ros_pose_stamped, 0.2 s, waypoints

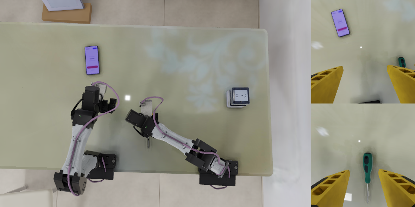R 230 71 70, 30 9 -95, 10 -99 -7, 62. L 296 274 182, 44 -6 -90, -13 -99 0, 94. Camera 133 14 1422, 12 1 -99, 5 -100 0
right_pose: {position: {x: 0.2302, y: 0.0707, z: 0.0700}, orientation: {x: -0.986, y: -0.044, z: -0.153, w: 0.041}}
right_gripper: {position: 0.0623}
left_pose: {position: {x: 0.2956, y: 0.2738, z: 0.1824}, orientation: {x: 0.972, y: -0.062, z: 0.225, w: 0.016}}
left_gripper: {position: 0.0939}

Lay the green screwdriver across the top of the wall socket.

right_pose: {position: {x: 0.2249, y: 0.0632, z: 0.0543}, orientation: {x: -0.988, y: -0.044, z: -0.149, w: 0.010}}
right_gripper: {position: 0.0618}
left_pose: {position: {x: 0.2957, y: 0.2736, z: 0.1823}, orientation: {x: 0.972, y: -0.062, z: 0.226, w: 0.016}}
left_gripper: {position: 0.0944}
